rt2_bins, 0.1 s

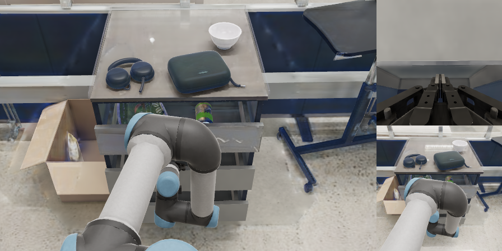R 726 21 -349, 82 -1 -57, 2 100 0, 1. Camera -283 -12 829, 72 -3 -69, -4 -100 0

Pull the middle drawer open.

0 134 128 123 128 128 128 255
